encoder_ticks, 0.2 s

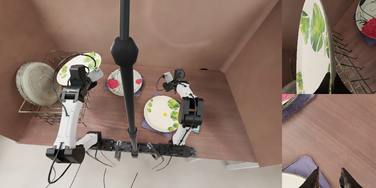R joints 1 102 72 -25 -20 -30, 454 -190 132, 54 33 -77, 56 -82 4, 21. L joints 2 59 75 -48 -7 57, 308 294 360, 83 19 -53, -35 -58 -74, 4. Camera -180 -30 964, 54 2 -84, 8 -100 2
2054,3210,2869,1768,1824,1709,21,2066,2720,2901,1499,1963,2692,4

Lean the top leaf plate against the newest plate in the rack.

2145,3302,2963,1808,1902,1782,20,2062,2789,2949,1452,1823,2555,0
